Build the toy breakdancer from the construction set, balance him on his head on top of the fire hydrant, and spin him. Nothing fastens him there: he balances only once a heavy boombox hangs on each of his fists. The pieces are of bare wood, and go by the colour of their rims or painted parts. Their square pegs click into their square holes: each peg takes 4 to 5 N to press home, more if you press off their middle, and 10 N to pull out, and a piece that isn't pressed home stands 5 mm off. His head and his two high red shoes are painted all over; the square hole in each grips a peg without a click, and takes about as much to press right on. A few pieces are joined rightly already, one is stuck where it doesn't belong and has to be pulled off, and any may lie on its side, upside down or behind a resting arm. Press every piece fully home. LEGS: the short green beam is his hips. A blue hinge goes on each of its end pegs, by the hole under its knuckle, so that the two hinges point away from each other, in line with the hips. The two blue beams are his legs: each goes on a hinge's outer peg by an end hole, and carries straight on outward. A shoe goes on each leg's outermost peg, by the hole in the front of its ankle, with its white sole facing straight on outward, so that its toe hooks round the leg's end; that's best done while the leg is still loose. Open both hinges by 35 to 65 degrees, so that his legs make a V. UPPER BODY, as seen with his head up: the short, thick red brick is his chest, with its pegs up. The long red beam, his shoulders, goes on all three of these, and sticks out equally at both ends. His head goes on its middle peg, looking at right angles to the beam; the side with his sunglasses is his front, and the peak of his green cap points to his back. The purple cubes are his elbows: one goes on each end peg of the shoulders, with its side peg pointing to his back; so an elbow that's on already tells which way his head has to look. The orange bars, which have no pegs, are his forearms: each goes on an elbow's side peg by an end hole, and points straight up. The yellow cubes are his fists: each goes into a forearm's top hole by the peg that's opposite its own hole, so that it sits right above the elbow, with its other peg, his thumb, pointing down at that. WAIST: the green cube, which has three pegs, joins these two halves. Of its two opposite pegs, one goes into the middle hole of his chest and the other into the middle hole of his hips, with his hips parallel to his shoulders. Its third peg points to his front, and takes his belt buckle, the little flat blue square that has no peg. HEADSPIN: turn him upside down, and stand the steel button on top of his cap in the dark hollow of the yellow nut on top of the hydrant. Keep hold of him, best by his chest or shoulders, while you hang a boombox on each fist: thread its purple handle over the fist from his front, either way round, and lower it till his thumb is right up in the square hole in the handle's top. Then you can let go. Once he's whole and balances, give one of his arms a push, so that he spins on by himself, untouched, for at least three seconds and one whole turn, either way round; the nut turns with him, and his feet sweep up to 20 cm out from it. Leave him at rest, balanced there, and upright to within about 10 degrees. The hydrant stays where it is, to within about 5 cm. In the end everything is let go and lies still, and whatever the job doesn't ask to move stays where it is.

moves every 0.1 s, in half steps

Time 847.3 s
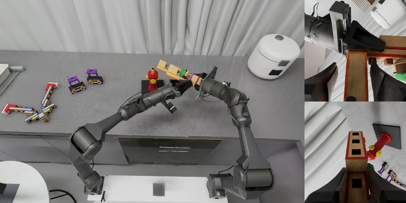C556 R551653385457547577459566437031 L542646369590479538481560578055

R504502504 L493480496
R503502503 L493482496
R503502503 L492484497
R503502503 L492482497
R504502504 L493484496
R504502504 L493484496
R503502503 L493484496
R503502503 L493484496
L493484496
L493484496
L492484497
L492484497
L494486497
L496490496
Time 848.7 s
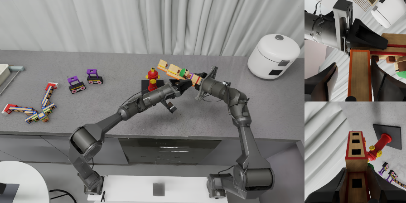C556 R551653386457547577459566437031 L542645369590479538481559578055

L496490496
L494490497
L496490499
L496490499
L497490497
L497490497
L497492497
L496492499
L496492499
L496490499
L482508487
L469524477
L447552459
L434572449
